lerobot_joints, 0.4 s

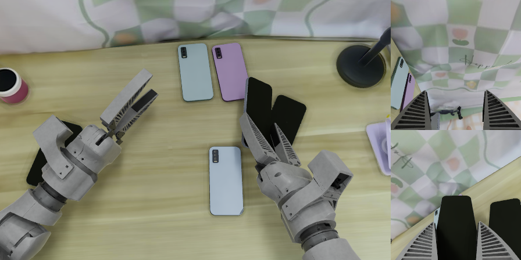R joints -104 -21 -3 -143 63 -28 -32, 487 -138 97, 88 21 -42, -8 -82 -57, 72. L joints 85 2 -17 -105 -93 56 -7, 542 80 160, 76 -65 9, -10 1 99, 94. Camera 255 13 773, 31 -3 -95, -2 -100 3
{"right_j1.pos": -104.2, "right_j2.pos": -20.6, "right_j3.pos": -2.6, "right_j4.pos": -143.2, "right_j5.pos": 63.3, "right_j6.pos": -27.5, "right_j7.pos": -32.1, "right_grip.pos": 60, "left_j1.pos": 84.5, "left_j2.pos": 2.3, "left_j3.pos": -17.3, "left_j4.pos": -104.5, "left_j5.pos": -92.8, "left_j6.pos": 55.9, "left_j7.pos": -7.5, "left_grip.pos": 79}

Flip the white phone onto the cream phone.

{"right_j1.pos": -99.7, "right_j2.pos": -25.7, "right_j3.pos": -5.0, "right_j4.pos": -144.4, "right_j5.pos": 56.6, "right_j6.pos": -36.1, "right_j7.pos": -43.2, "right_grip.pos": 43, "left_j1.pos": 84.5, "left_j2.pos": 2.3, "left_j3.pos": -17.3, "left_j4.pos": -104.5, "left_j5.pos": -92.8, "left_j6.pos": 55.9, "left_j7.pos": -7.5, "left_grip.pos": 80}
